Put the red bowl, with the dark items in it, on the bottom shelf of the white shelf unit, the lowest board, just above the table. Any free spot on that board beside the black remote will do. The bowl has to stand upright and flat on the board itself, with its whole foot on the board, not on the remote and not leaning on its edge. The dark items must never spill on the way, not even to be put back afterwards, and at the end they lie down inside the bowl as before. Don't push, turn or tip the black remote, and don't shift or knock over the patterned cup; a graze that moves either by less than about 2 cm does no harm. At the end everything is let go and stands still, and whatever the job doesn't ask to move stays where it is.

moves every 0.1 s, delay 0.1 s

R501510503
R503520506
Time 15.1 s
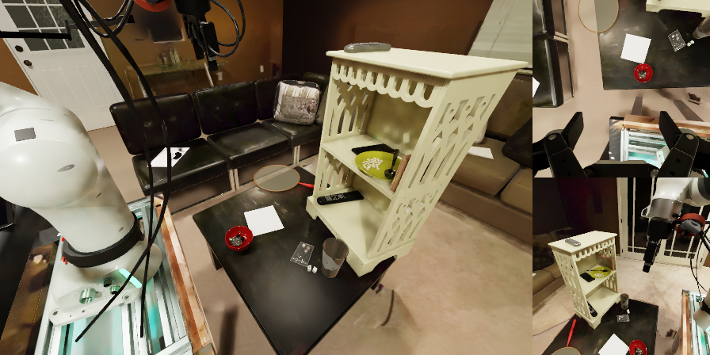C536 R461526408501597523552520417087e385465300

R505539511
R507555517
R507570521
R506580523
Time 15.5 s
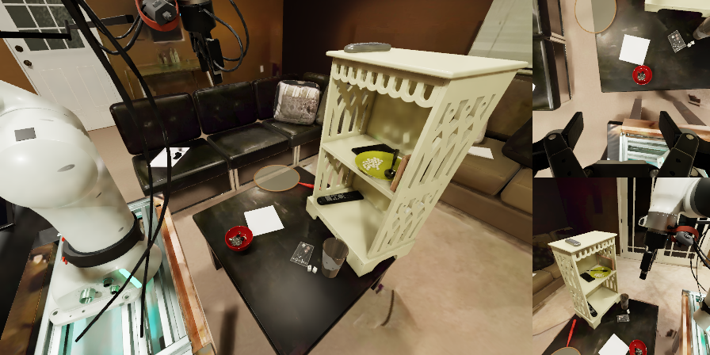C536 R463539411502597523552518416087e388463303

R506585523501500501491
R505587522501501502491
R504588521501504503488
R503588521501506503500
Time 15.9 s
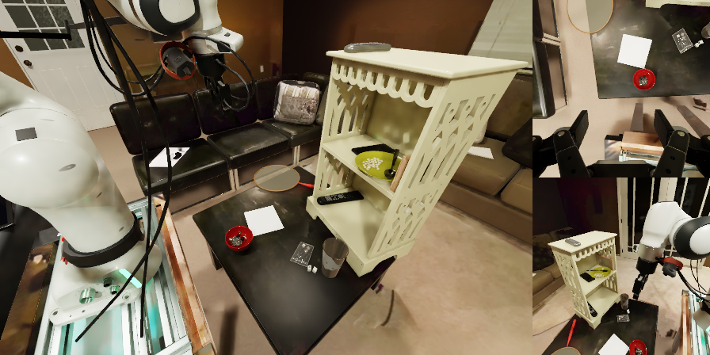C536 R465564416502597523550519415078e397459313

R503588521501511504489
R503588520501515505493
R502589519501519506488
R503591518501522507494
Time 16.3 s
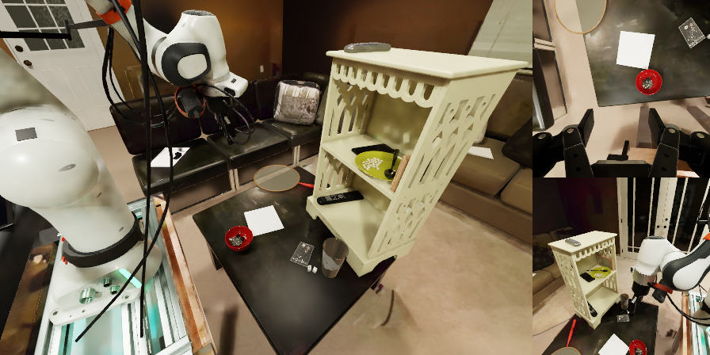C536 R465589420502597523540520411066e413456329

R503592516501524508489
R503593516500525508494
R504593516498526505489
R505594517495527503494
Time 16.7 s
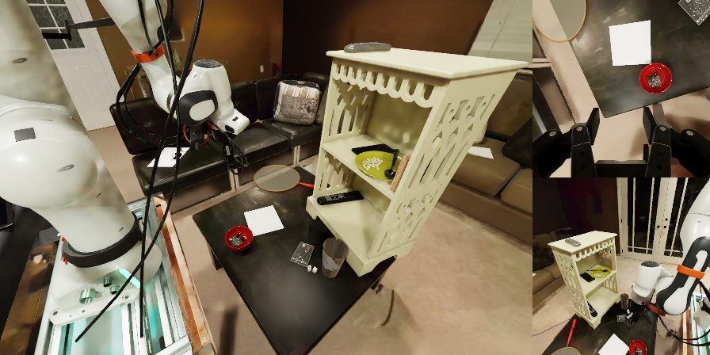C536 R465614422502597522516522404053e431462350

R504589516491526498491
R503565515492518497500
R505560515490518493500
R507557513488519490500
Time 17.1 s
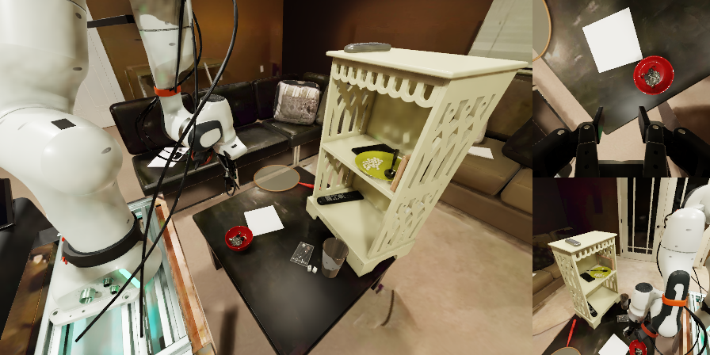C536 R464636424506599512495513401044e434476373

R509561511485521487500
R507567510482521485493
R507571510481520483493
R510576508481519481492
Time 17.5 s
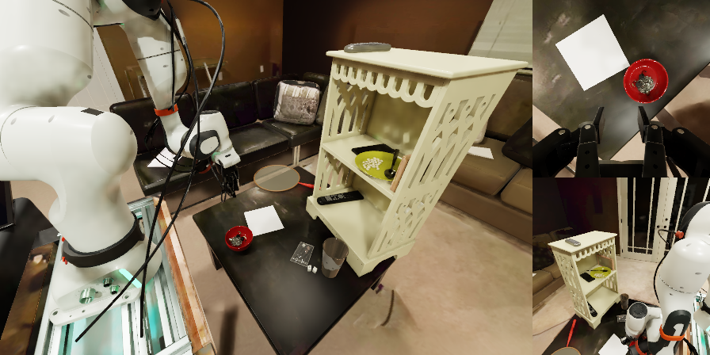C536 R464653424517598493476498403036e417492390

R513580507481518480500
R516581504483516480500
R518581503485513482500
R518573502490510486500
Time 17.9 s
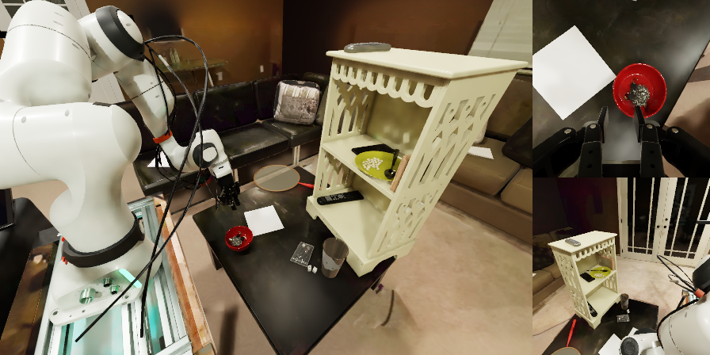C536 R464674423531591472459486410034e398518400

R517564502493507490500
R515548502496505494500
R512534503497504496500
R507519505498503498500
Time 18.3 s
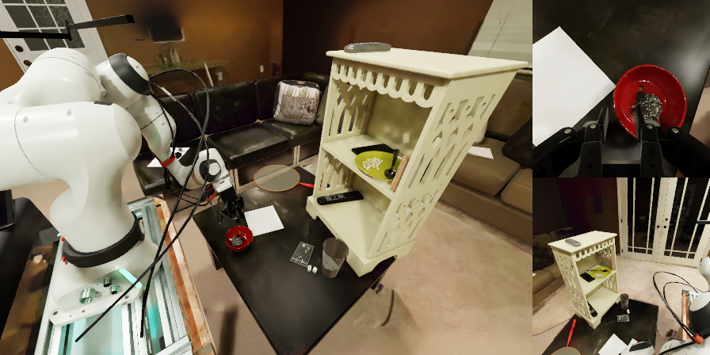C536 R468690422538586465455485412034e393537402

R504509506499503500500
R502503505500503501500
R500500504500503501500
R500500502499503501500
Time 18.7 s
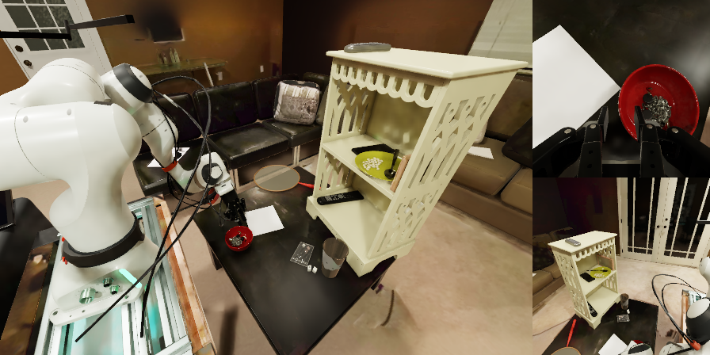C536 R469692423539585465455485412034e394542401

R499500501499503501500
R500500501499503501500
R500500501499503501500
R500500501499503501500
R502506498499503501500
R505511496500503501500
R508519493500503501500
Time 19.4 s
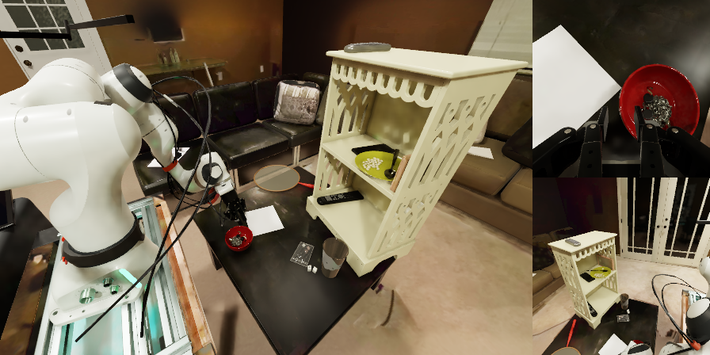C536 R469693422539585465455485412034e394543401

R510524492500503501500
R510527493500503502500
R509527495501503502500
R506524498502503502500
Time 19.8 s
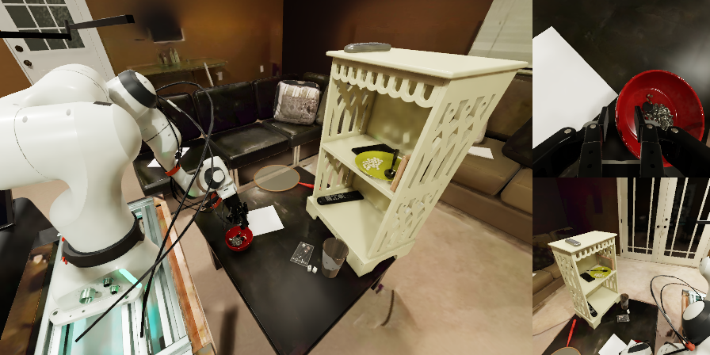C536 R472698419539584463454483413034e396547402

R505520500502502502500
R502515502502502502500e518506503
R500511504503502502500e516502503
R499507505502502502466
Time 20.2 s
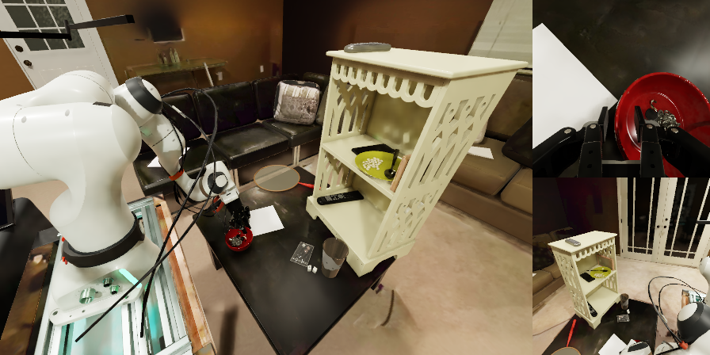C536 R474702417539584463453483413034e398550402

R499504505502502501466
R499503505501501501469
R499502504501501501478
R499502503501501501487e513494503
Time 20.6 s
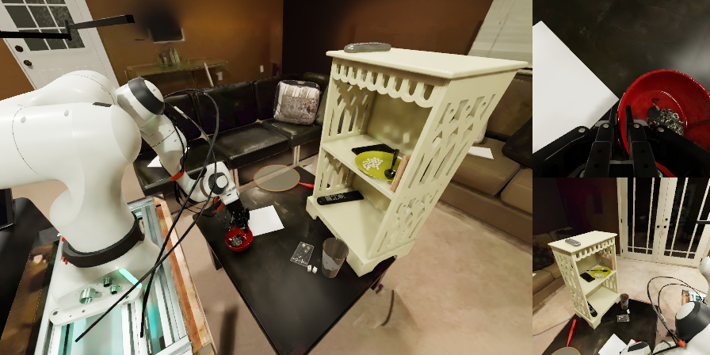C536 R474702418539585463453484413010e399550402

R499502503501501501492e514494504
R499496503501501501492
R498491502501502502492
R501478502501502502492
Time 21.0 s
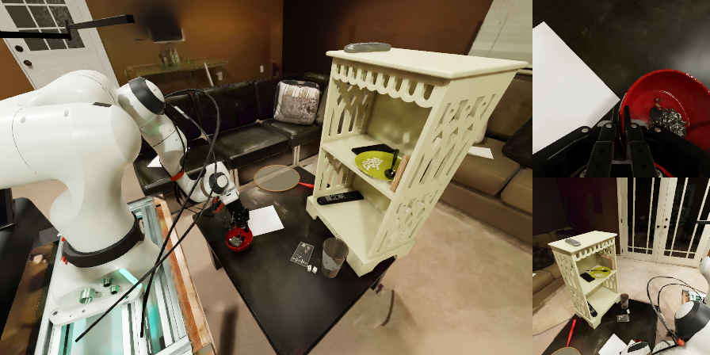C536 R474702418540584464454484413008e400549402

R502465502501502503492
R508452503501502503492
R514443503500501503492
R518443502500501503492
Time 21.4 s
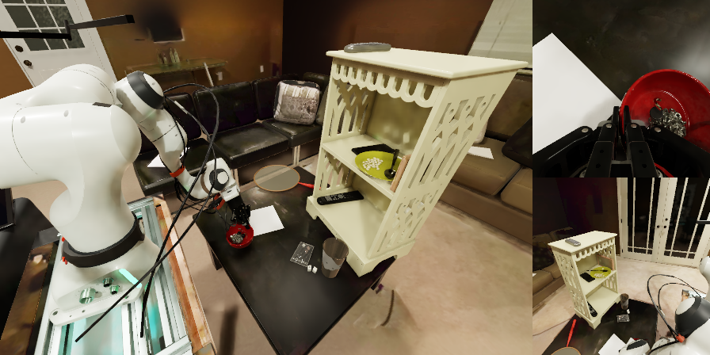C536 R476696420540584464452486413008e400545403

R519446500499500504492
R512461496499500504492
R505475494498500504492
R498485494498500504492
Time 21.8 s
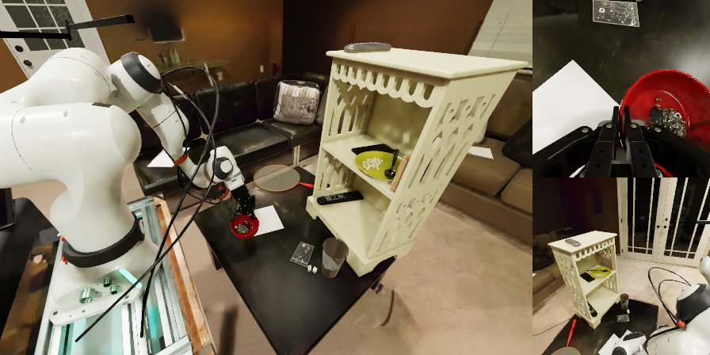C536 R482684421540585465451487413008e402536403

R496491495498499504492
R496493496498499504492
R496493497498499504492
R496493498499499504492
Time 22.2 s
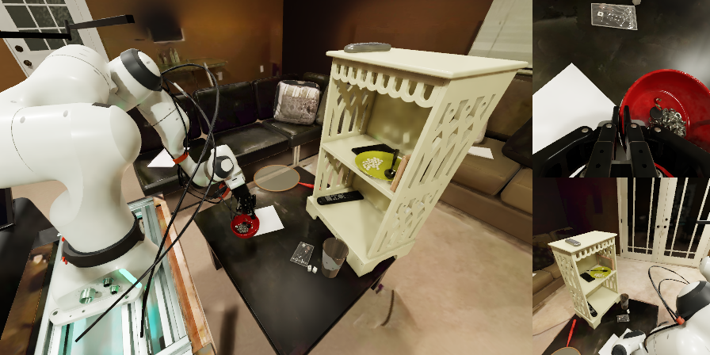C536 R483683420540585464451487414008e402534404

R496493498499499504492
R504490499499498504492
R513486500499496504492
R531481502499492503492
R546477504499488503492
R560476504499481503492
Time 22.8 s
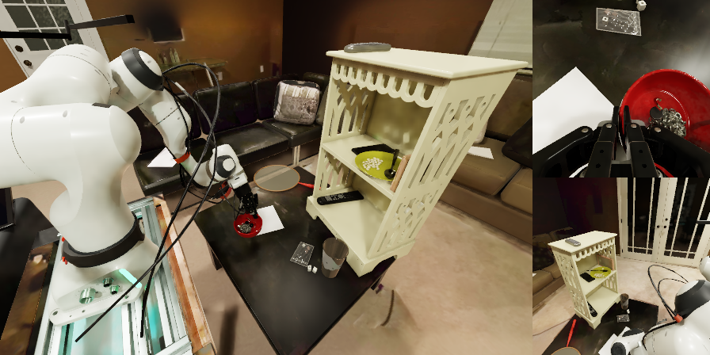C536 R489681421542584466457486411008e406534404

R567477504499476504492
R566480503499473504492
R562482503499472504492
R556485503499471504492
